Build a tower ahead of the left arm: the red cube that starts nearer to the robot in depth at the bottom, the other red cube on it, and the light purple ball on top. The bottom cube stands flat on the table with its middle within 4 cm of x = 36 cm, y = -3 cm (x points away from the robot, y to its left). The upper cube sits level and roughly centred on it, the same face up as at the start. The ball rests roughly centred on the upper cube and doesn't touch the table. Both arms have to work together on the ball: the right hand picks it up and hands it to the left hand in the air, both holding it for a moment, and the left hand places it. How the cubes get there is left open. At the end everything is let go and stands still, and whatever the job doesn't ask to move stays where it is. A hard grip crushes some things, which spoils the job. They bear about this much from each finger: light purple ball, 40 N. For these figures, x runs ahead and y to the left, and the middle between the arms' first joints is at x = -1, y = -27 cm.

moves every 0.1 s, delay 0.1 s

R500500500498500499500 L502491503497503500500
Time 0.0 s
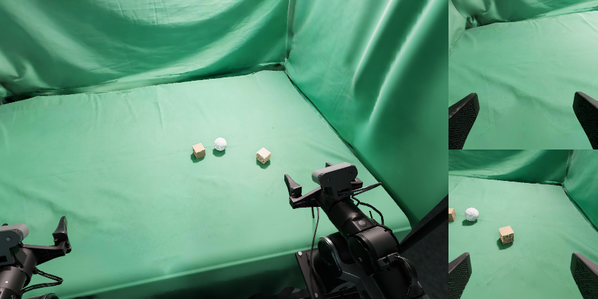C550 R548636347473531591595494530100 L400637313474531591596514523100

R499500501497499497500 L505481506493505501500
R498500501495499495500 L508471513489509501495
R498498502494498494500 L510466518487511502495
R498497502495498495500 L510473517489510501500
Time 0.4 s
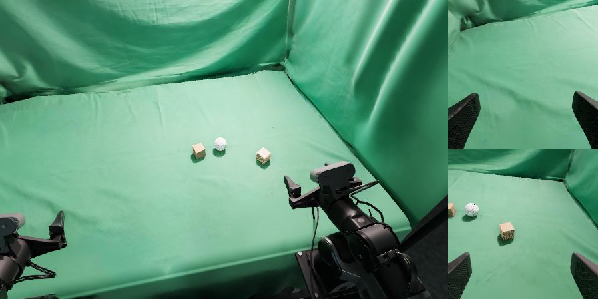C550 R548637347473536589595493531100 L402631316479538590597517516097

R498497503495498495495 L511476520489510501500
R497498503494498494495 L513477525487511501500
R498498503494498493500 L513479524488510501500
R497498504494497493500 L516481528489511501494
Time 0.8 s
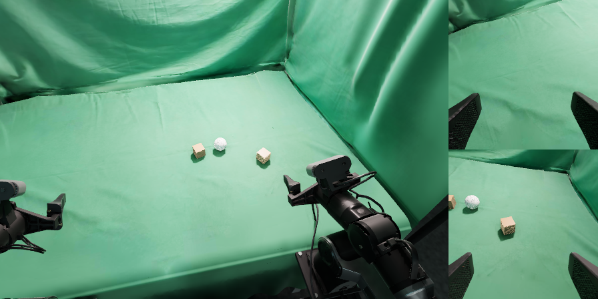C550 R547637348474543586594491533095 L405622322488548587598521502096

R496498505493496493500 L518484531488512501494
R496498505494497494500 L517486530489512501500
R495498505493496495495 L520489532489512501500
R495499506493496495495 L522491534489513501500
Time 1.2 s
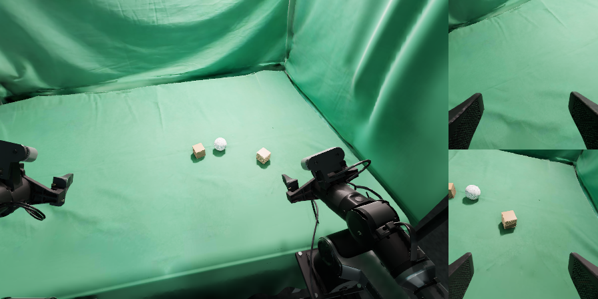C550 R547637349474551582592487537094 L410616332497558581597522487090

R495499506493496495500 L522493534489512501500
R495499507493495495500 L524496534490512502494
R494499508493495495500 L527499534490513501494
R495500509493495496500 L528501534490513501500
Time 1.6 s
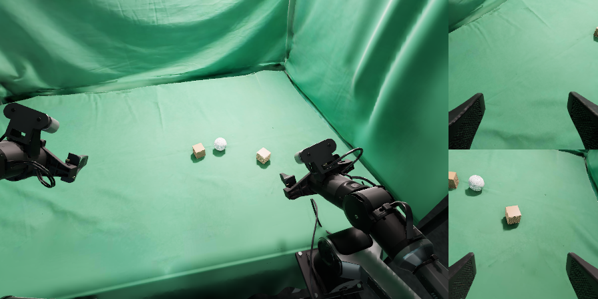C550 R545637350474560576589485542091 L416613343506567574593522472086

R495500510493495496495 L529504534490513501500
R494500511493494496495 L531508533490513501500
R494500511493494497500 L531508532491512501500
R494501512493494497500 L533511531491513501495
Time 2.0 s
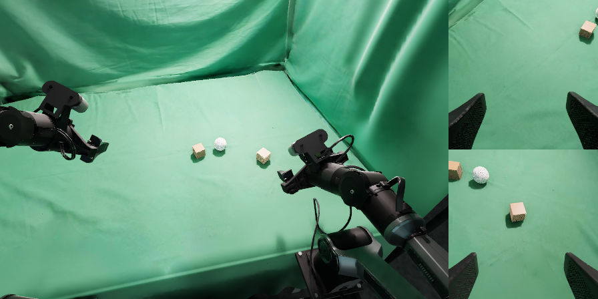C550 R543638353473567569586486548086 L425614355514575565588520457085

R493503513493494497500 L534513530491513501495
R493503513493494497500 L534515528491513501500
R494504515494494498494 L535518526492512501500
R494504515494494499494 L535519524492512500500
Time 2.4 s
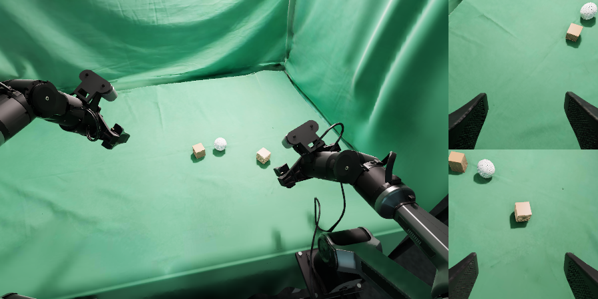C550 R541640357471573561583487555085 L435618366521580555581518444081

R493504516494494499500 L536520523492512500500
R493505516494494499500 L536522521492513500495
R494506517494495499500 L537524518492513500495
R494507517494494500500 L537525517492512500500
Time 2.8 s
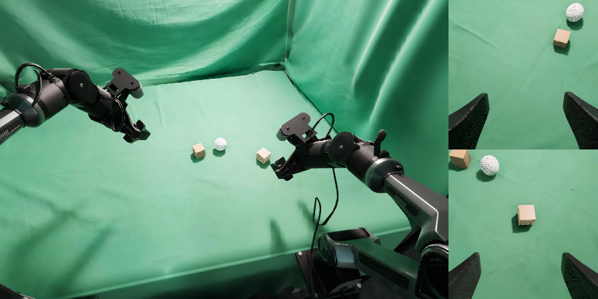C550 R539642361468578554579490561081 L445625374527585546572514432077

R494508517494494500494 L537526514492512500500
R494509517495494501494 L537527513493512500500
R494509517495494501500 L536528511493512500500
R495508517496495501500 L535529508493512500500
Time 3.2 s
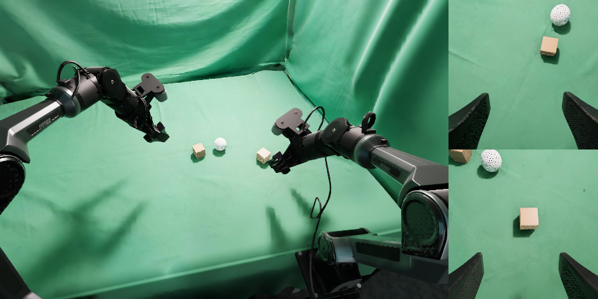C550 R537646367465582546575495566075 L456634380531588536563509423076

R496507515496496501500 L532526506494511500500
R497507512497496501500 L528523503495509500500
R497505510497497502500 L524519502495508499500
R497503507498497502500 L518513501496506499500
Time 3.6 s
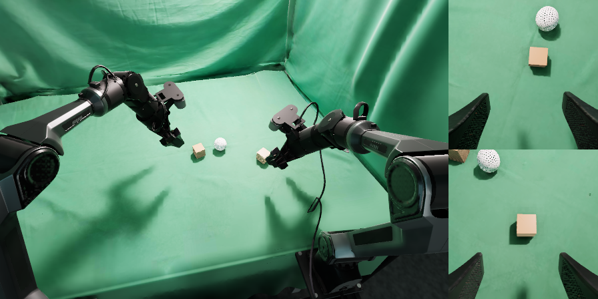C550 R536649371463583541572498569075 L465642382534590527554505416076

R498502506 L515511499497505499495
R498502505 L513510498497504499495
R498502505 L513509498497504499500
R499501506499498501500 L512508499497504499500
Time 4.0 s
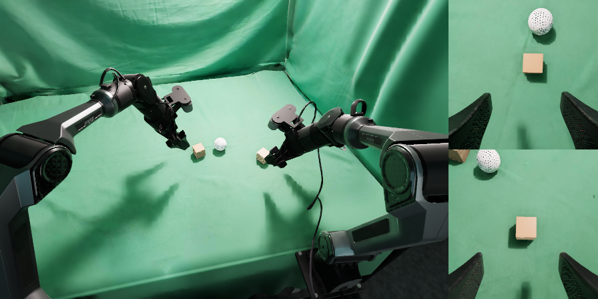C550 R535650372462584539571500570075 L469646383535590524550503414072

R499501506 L511508498497503500500
R499501505 L511508498497503500500
R498501504 L511508498497503499500
R499500504 L509507497498503499500
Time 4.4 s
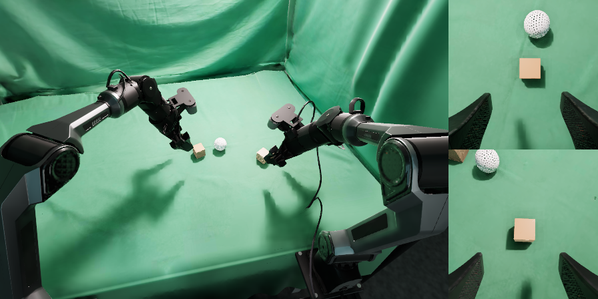C550 R535651374461584538570500571075 L471648384536591522548502412072

R499499503 L507504497498502499500
R499499503 L506502497
R499499503 L505502498
R499499502 L505502497
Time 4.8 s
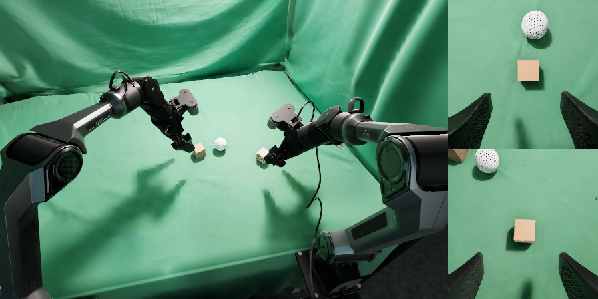C550 R535651374461584538570501571075 L472649384536591521547501412072

R500499502 L505502497
L504501497
L502501498
hold
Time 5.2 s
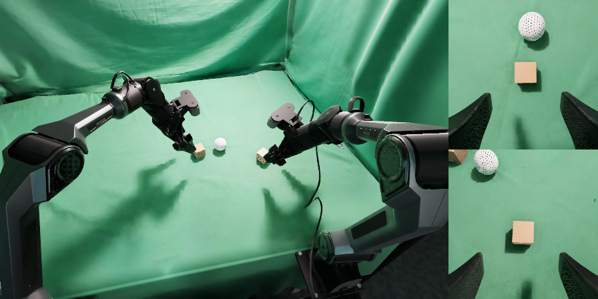C550 R535651375460584538570501571075 L473650383537591519547500412072

hold
hold
R496507504 L503506503
R493515508499502500500 L507512505
R490522513500503500493 L511519506
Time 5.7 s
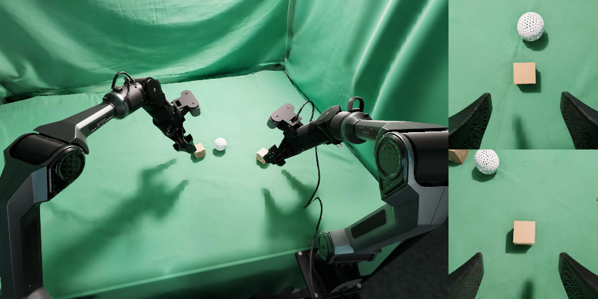C550 R534653375459584536570503571075 L474651383537591518546499411072

R489524516501504499493 L513521508
R492520514502503499500 L511517509
R494517511502502499494 L510514509502498499491
R495514508501501499494 L508512509502498499491
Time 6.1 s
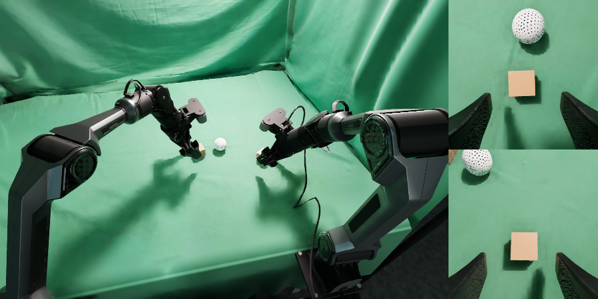C550 R531659379460584537572504569067 L477658384536592517545498411070

R495512506 L508511508502498499495
R496510505 L507510508
R497508505501500498495 L506508507502498499494
R498507505502500498495 L505506507502498499494
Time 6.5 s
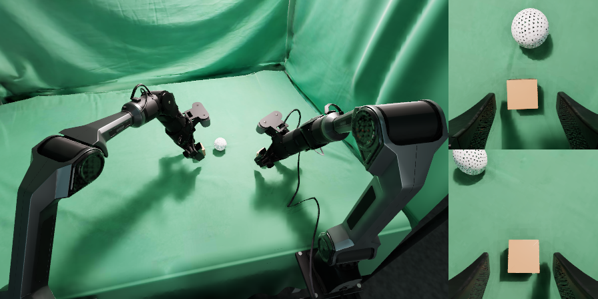C550 R529663380460584537573504569062 L479662385536592517545498411062

R498506505 L505506506502498499500
R498506505 L505506506502498499500
R498506504 L504506506502498499500
R498504503 L503503506502498499500
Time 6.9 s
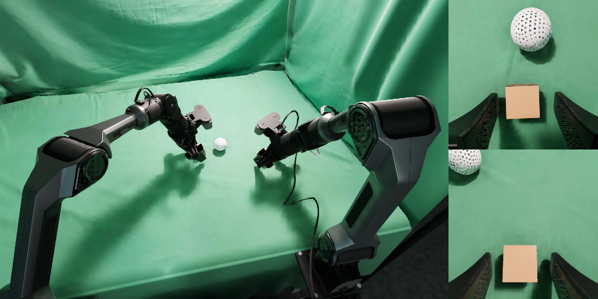C550 R529665382461584538573503568058 L480665386536592517545499411058

R499502501 L502500505
L502498505
L502498505
L501498505
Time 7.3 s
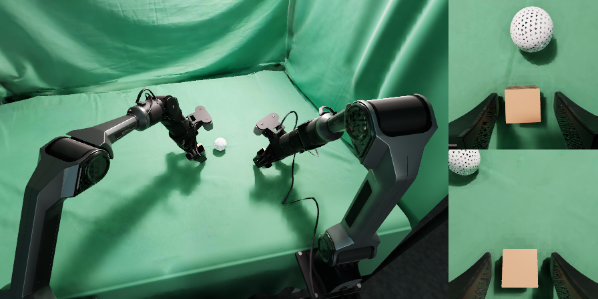C550 R528666383461584539573502568058 L480666386536592517545499411058

L501498504
L501499503
L501499502
hold
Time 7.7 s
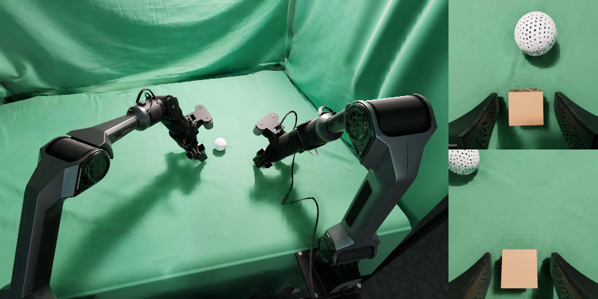C550 R528666383462584539573501568058 L481665387537591519546500411058

hold
hold
R500500500500500500462 L499500500500500500461
R500500500500500500462 L499500500500500500461
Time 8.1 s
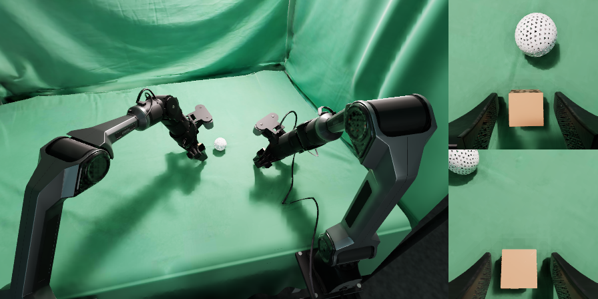C550 R528666383462584539573501568044 L481665387537591519547500412044

R500500499500500500476 L500500500500500500476
R500500499500500500491 L499500500500500500490
R500500500500500500492 L499500500500500500490
R500500500499500500492 L500500500500500500490
R498494499 L497488498
R496488499 L494475497501500500490
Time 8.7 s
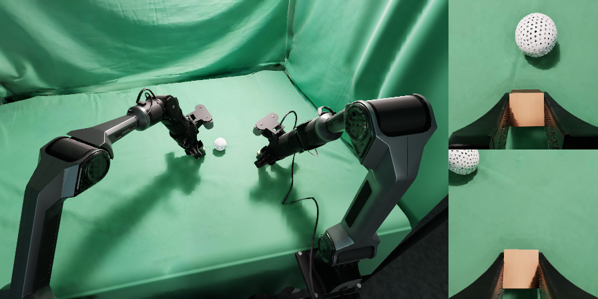C550 R528666383462584539573501568029 L481665387537591519547500412030

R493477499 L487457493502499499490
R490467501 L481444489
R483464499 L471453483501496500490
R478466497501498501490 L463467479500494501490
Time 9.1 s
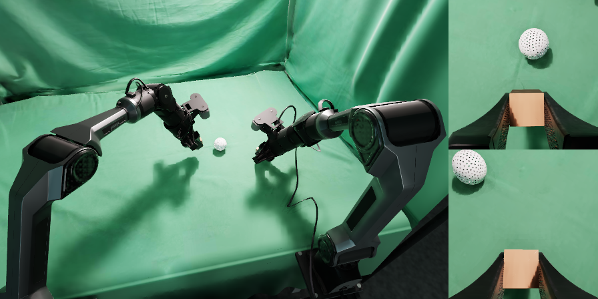C550 R526660382463584539573501568029 L478652386539589523548502412030

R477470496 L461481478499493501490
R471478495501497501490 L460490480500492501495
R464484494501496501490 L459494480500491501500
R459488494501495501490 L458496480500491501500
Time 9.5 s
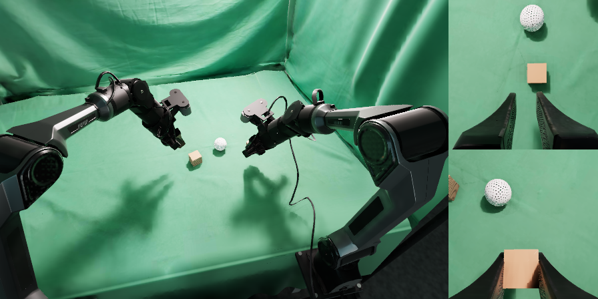C550 R518653380461584537571502570029 L467645378537590524554501416020

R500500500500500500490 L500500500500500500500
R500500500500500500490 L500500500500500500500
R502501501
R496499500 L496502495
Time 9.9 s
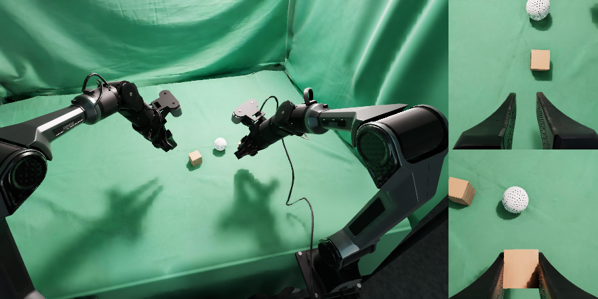C550 R513652378460584536569502573029 L463645376536590525557501418020

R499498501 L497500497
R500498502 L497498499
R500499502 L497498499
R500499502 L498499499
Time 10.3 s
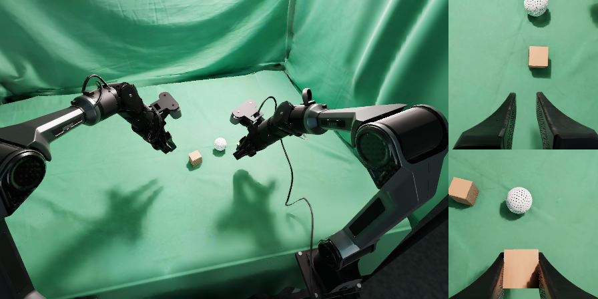C550 R512652378460584536569502573029 L462645375535590525557501418020

R500498502
R500498502
R500499502
hold
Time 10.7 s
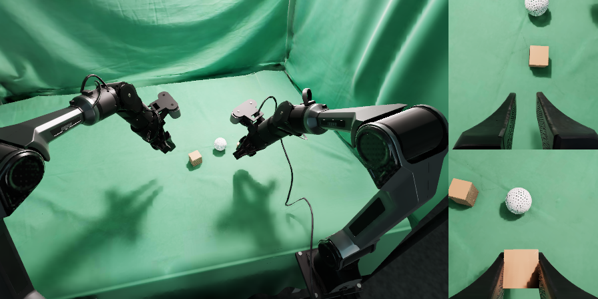C550 R512652378459584536569503572029 L462645375535590525557501418020

hold
hold
L511505501498502502529
L523510502497504503529
L532519504497505504535
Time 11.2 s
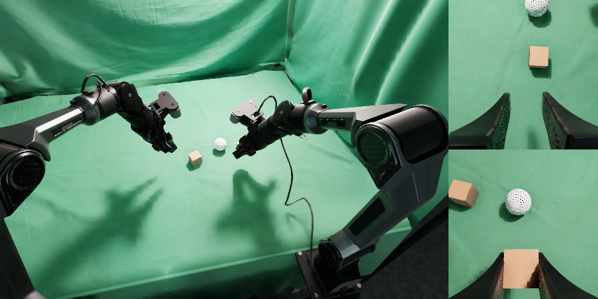C550 R512651379459584536569503572029 L463645376535590525557501418039

L534528504496506504521
L525525503497504503510
L517526503498503502496
L512525504499501502495
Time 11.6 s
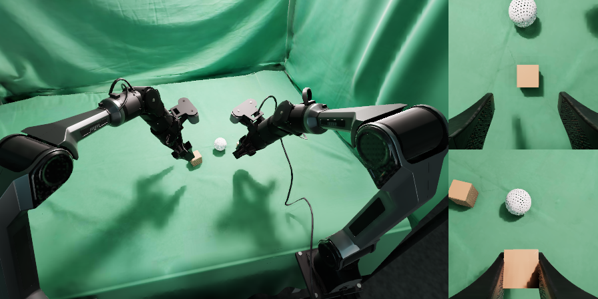C550 R512651379459584536569503572029 L472652376533592520553499415066

L511524506
L510519507
L509515507502501500494
L508513507502501500494
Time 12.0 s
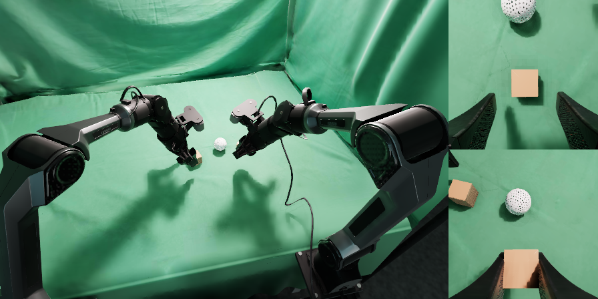C550 R512651379459584536569503572029 L474659377532593518553498415062

L508512506
L508511505
L508511505
L508511505
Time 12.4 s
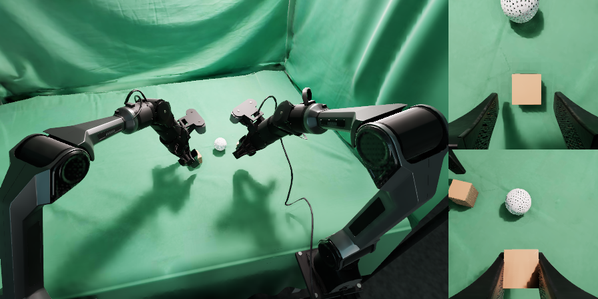C550 R512651379459584536569503572029 L475662378532593518553499415058

L508511505
L508508504
L507505504
L506503504
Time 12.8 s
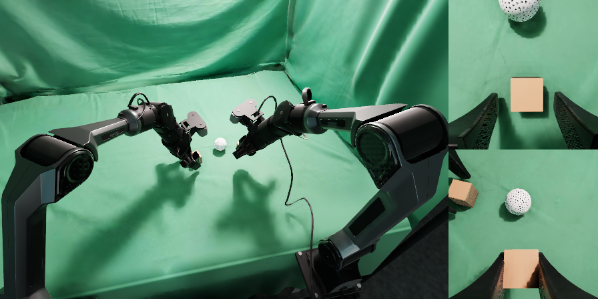C550 R512651379459584536569503572029 L476665378532593518553499415058

L506502504
L505502503
L505502503
L504502502
L503501502
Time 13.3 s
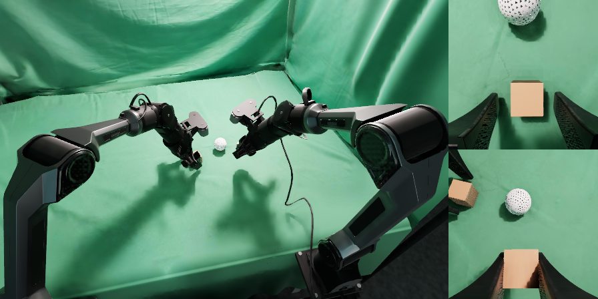C550 R512651379459584536569503572029 L477665378532593519553499415058

hold
hold
hold
hold
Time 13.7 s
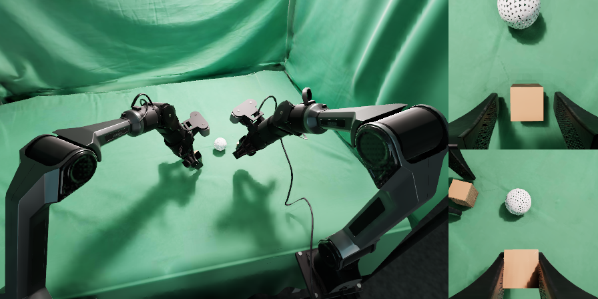C550 R512651379459584536569503572029 L477665379532593519552499415058

L500500500500500500462
L500500500500500500462
L500500500500500500476
L500500500500500500491
